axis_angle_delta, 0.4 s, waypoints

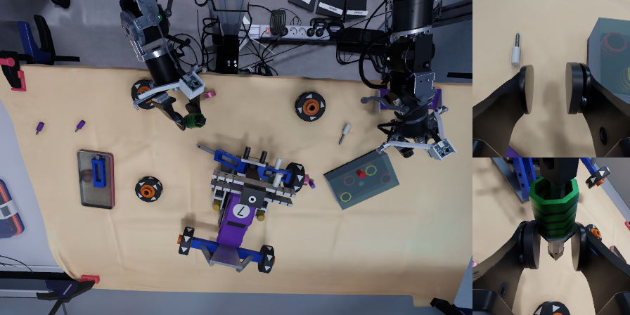R 236 -101 133, 92 27 -29, 39 -69 60, 30. L 306 432 62, 71 51 -48, 61 -79 6, 30. Camera 120 12 679, 34 -2 -94, -2 100 -2

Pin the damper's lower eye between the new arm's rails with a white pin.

right position: 0.0 0.0 0.0; rotation: -0.30 0.65 0.69 0.1; gripper: 0.0
left position: -0.6 5.4 -1.6; rotation: -0.26 0.90 0.36 8.8; gripper: 3.0
